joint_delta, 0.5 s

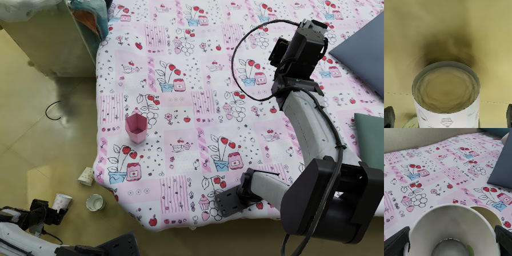R joints -31 68 45 2 19 4, 302 -479 705, 58 -74 -33, -77 -63 5, 72. L joints 51 193 112 -10 23 -88, 288 475 54, 29 -25 -92, 66 75 0, 96. Camera 5 19 1161, 35 -23 -91, -39 -92 8

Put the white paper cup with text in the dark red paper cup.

R362600556560349445498 L484562586478511473501
